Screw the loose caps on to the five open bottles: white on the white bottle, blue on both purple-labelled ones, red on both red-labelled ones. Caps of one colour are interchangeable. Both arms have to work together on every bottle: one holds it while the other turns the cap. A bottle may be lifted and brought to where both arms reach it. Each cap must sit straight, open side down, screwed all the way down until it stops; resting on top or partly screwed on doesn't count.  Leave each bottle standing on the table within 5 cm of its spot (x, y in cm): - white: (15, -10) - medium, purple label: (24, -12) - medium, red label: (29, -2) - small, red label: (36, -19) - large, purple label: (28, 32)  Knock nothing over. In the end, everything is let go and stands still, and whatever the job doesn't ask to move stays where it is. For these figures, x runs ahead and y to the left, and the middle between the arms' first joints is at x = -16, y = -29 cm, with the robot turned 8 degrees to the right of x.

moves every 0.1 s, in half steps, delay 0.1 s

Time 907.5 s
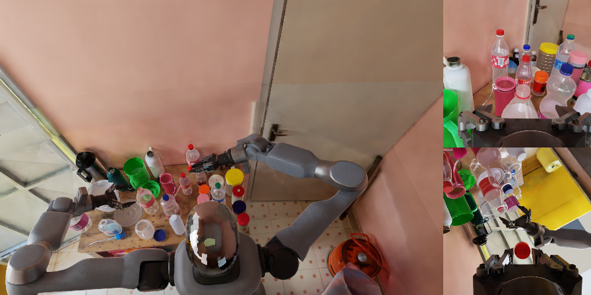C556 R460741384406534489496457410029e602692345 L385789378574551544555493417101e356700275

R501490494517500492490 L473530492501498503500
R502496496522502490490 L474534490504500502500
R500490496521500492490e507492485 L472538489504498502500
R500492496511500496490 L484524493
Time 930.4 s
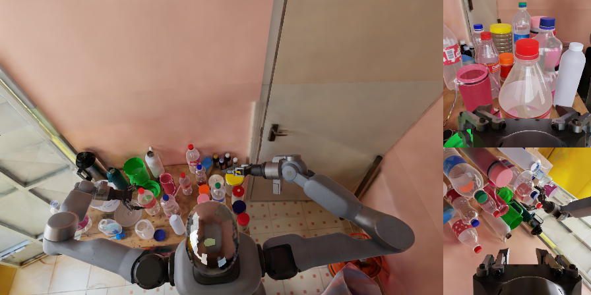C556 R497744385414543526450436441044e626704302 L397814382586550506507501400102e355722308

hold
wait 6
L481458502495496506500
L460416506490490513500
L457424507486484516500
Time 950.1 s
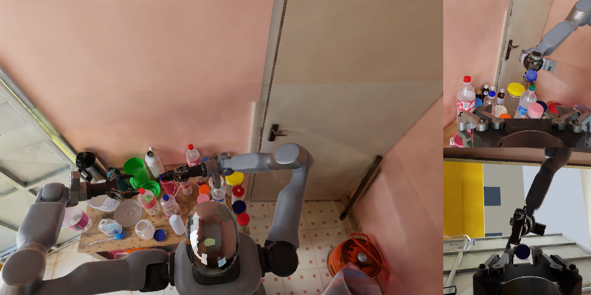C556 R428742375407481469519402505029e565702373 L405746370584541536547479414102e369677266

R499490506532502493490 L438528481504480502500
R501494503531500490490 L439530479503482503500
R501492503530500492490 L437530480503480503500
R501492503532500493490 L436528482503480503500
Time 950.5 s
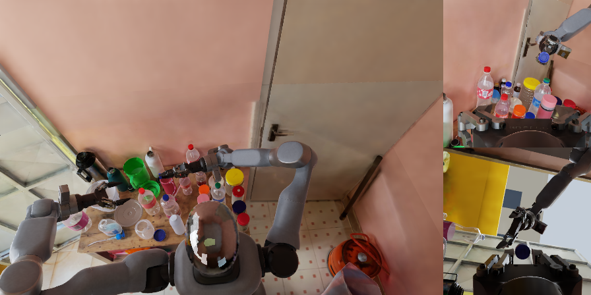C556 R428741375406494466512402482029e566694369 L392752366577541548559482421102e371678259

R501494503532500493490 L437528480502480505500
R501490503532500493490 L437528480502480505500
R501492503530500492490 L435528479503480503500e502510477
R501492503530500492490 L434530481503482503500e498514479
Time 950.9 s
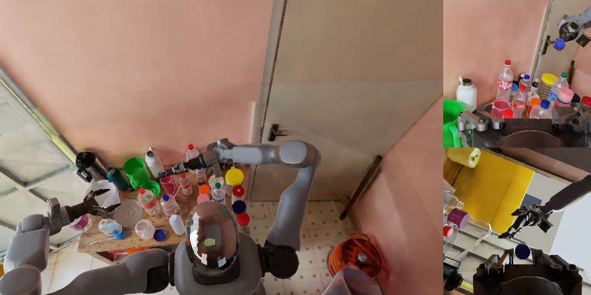C556 R428741376406508466507409460029e566686366 L379758362568542560570485430102e373677256

R502492501533500491490 L436530482503482503500
R500492500533500491490e508470477 L437530480503480503500
R500492500530500492490e510474478 L437530480501480503500
R500490500529498494490 L437528480501480503500
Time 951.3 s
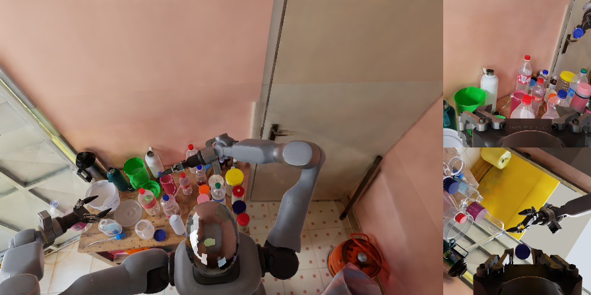C556 R429740377407522470500420440029e567679361 L366764358558542569579488441102e372679253

R501490498532498493490 L435528479503480503500
R500490500532500493490 L437532478503482503500
R499492497530500492490 L437530480503482503500
R499494497531498490490 L437530480503480503500
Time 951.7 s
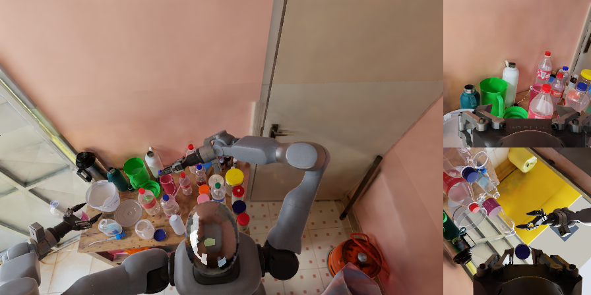C556 R429739378409533476497436423029e567673356 L353769354547542578587491452102e372681251

R499494497531498490490 L437530480503480503500
R500492500532500493490 L437530478501482503500e492524483
R501494498532500493490 L437530480501482503500e491526481
R501496498530500492490 L434528481503480503500
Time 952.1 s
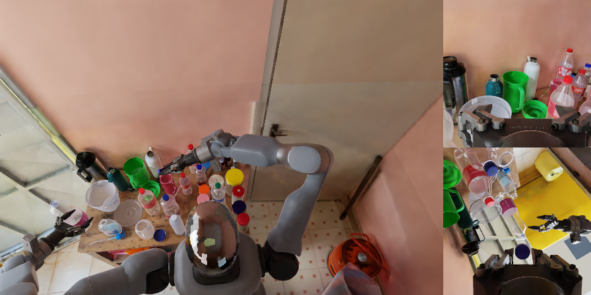C556 R429738379411543485493455411029e567666350 L339775350535541584593493465102e370684250

R501496498531498490490e501478474 L437530480503480503500
R501494498531498490490e503480475 L437532478503482503500
R499490497530500492490 L439530479503482503500
R499492497530500492490 L437530478503480503500e492530483
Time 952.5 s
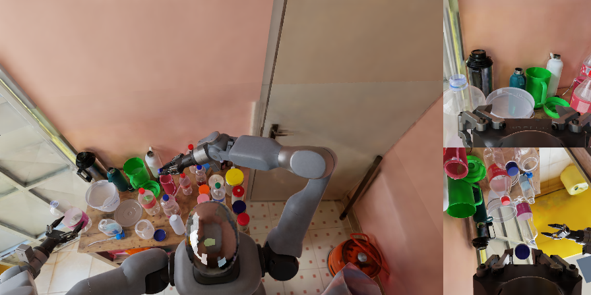C556 R429737380414551496491477403029e566661344 L326781346521540589598496479102e368689248

R501494494530498492490 L437530478503480503500e494532480
R500494496532498493490 L437530480503482503500
R499494497530498492490 L438528481501482503500
R499498493518498495490e501494489 L462518487499488502500
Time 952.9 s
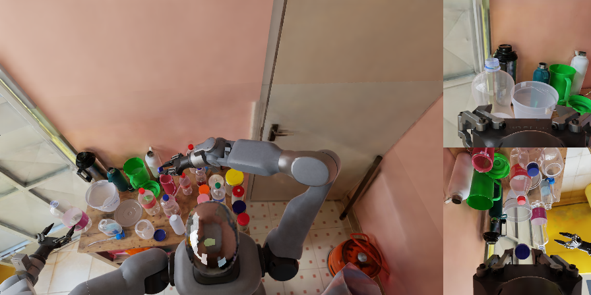C556 R430735381417556508490500400029e565656337 L313787342507538592600498493102e367694246

R500496496515500496490e505498494 L469516490501492503500e499522484
R501498498516500494490 L464518492503490503500e498530481
R500496496518498495490 L464518492501490503500
R499498497512498497490 L478512494499494502500
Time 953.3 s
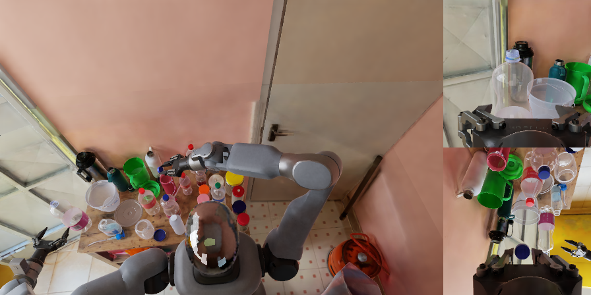C556 R430735381419557516490513401029e565654335 L305790340499537593600500501102e365699244

R500500496511500496490 L485512504500496500500
R501498498511500496490 L491512511502496501500e497520492
R500498496511498496490e507504503 L494512513e499522488
R498498499508500497490e509508509 L496508509
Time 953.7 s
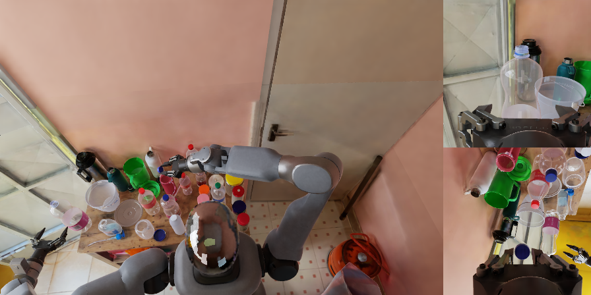C556 R430734381421558520491522403029e564653332 L302792341496537593600501504102e364701244

R498500495504500500490 L494508508
R500500496505500498490 L494510508500498500500
R501500498505500498490 L492510507
R500498500508498497490 L497510507e501516489
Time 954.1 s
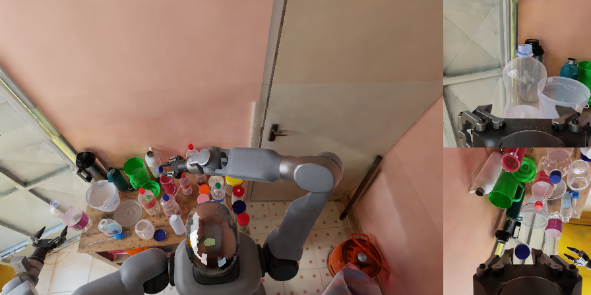C556 R430734381422558523491526404029e565653333 L300794343495536593600501505102e364704244

L498506505e503516484
Re506506507
Re507506508
R500500496 L500502496
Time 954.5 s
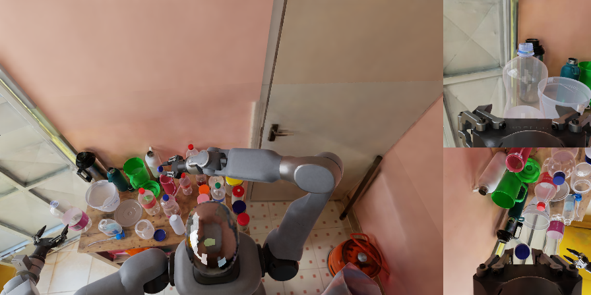C556 R430734381422558524492529405029e565653333 L300794344495536593600500505102e364706243

L500502496
hold
hold
hold
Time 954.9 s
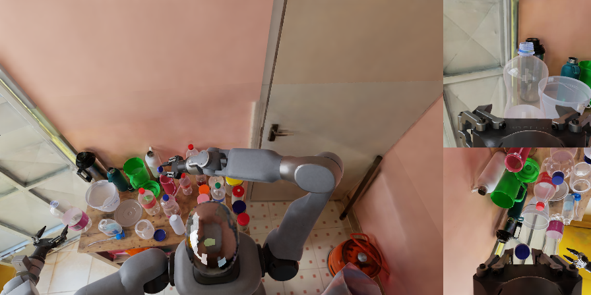C556 R430734381422558524492529405029e565654333 L300795344495537593600501505102e363706243

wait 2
L503510528498498499500
L506520553
L515518553501500498500
L509518542
L500518538
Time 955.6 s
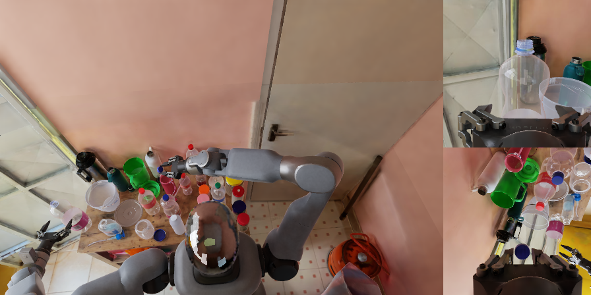C556 R430734381422558524492529405029e565654333 L300798352493537593600501507102e362708246

L501516540
L498510523
L496508518
L498508519
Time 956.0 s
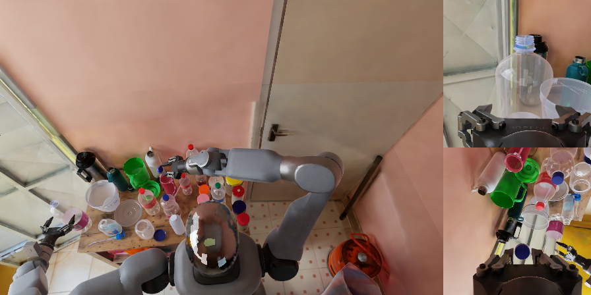C556 R430734381422558524492529405029e565654333 L300800358493537593600500507102e359710249

L502508521
L499506517
L499506517
L499506517
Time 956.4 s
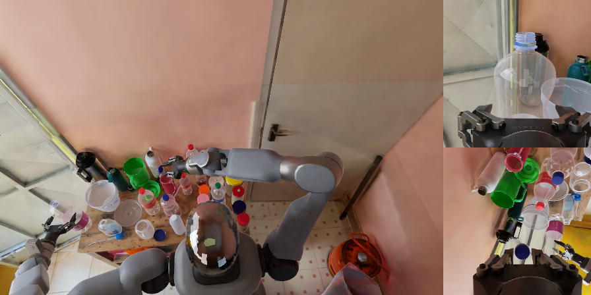C556 R430734381422558524492529405029e565654333 L300802361493537593600500507102e358712251

L500506515
L499502511
L499500506
L500500504
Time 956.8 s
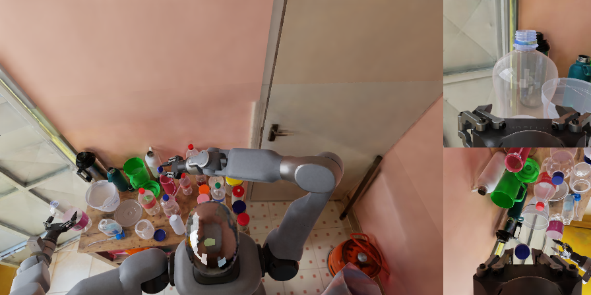C556 R430734381422558524492529405029e565654333 L300803363493537593600500507102e358713252

L500500504e501506494
L500500504e501506494
hold
hold
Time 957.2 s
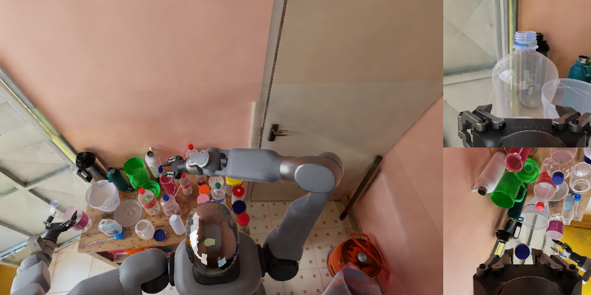C556 R430734381422558524492529405029e565654333 L300802363493537593600500507102e358713252

hold
hold
L502502501498500499460
L500500500498500499460
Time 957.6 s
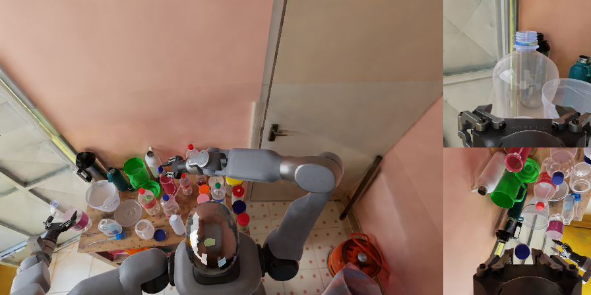C556 R430734381422558524492529405029e565654333 L300803363493537593600500507098e358713252

L500498500500500500460
L500498500500500500478
L501498498500500500478
L501500498500500500478
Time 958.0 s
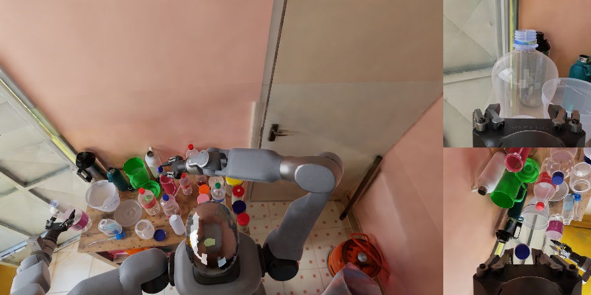C556 R430734381422558524492529405029e565654333 L300803363493538592600500507075e358713251

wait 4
L500452500
L500404500
L496376500
L505384504
L506384505e531448477
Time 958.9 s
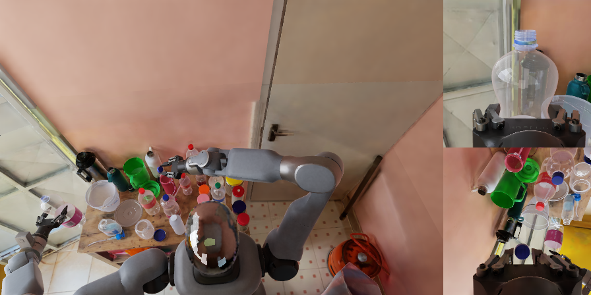C556 R430734381422558524492529405029e565654333 L299784363493538592600500508075e363707244

L504384502e530446483
L520394505497508507490
L537398510495516511490
L555432519493522515490
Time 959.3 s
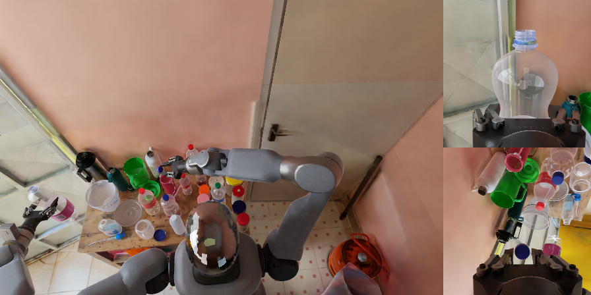C556 R430734381422558524492529405029e565654333 L302761364496539592600503504075e369698239

L563466520490526517490
L544492514494516508490
L540496514496516509490
L557504515491524516490e501478516
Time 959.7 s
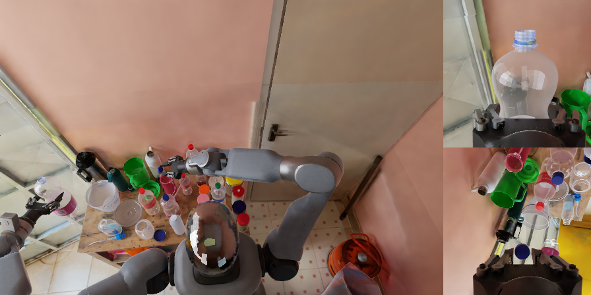C556 R430734381422558524492529405029e565654333 L313754367505543590599512489075e371693239

L571504524490528517490e502474521
L570508521489528519490
L570508521490530517490
L570504521490530517490
